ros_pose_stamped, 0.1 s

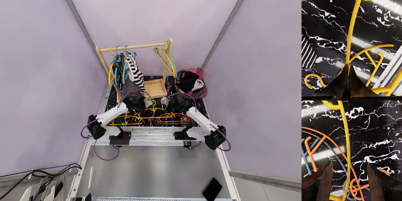R 212 -115 160, 26 66 -70, 96 -26 11, 44. L 198 105 149, 27 -39 -88, -91 -40 -10, 5. Camera -180 12 952, 52 1 -86, 1 -100 -1
right_pose: {position: {x: 0.2119, y: -0.1151, z: 0.1600}, orientation: {x: -0.721, y: -0.576, z: -0.334, w: 0.192}}
right_gripper: {position: 0.0437}
left_pose: {position: {x: 0.1982, y: 0.1049, z: 0.1493}, orientation: {x: 0.805, y: -0.539, z: 0.230, w: 0.091}}
left_gripper: {position: 0.0051}

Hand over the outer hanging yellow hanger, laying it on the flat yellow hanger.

right_pose: {position: {x: 0.2097, y: -0.1466, z: 0.1859}, orientation: {x: -0.728, y: -0.566, z: -0.341, w: 0.185}}
right_gripper: {position: 0.0833}
left_pose: {position: {x: 0.2012, y: 0.1040, z: 0.1510}, orientation: {x: 0.803, y: -0.540, z: 0.236, w: 0.093}}
left_gripper: {position: 0.0000}
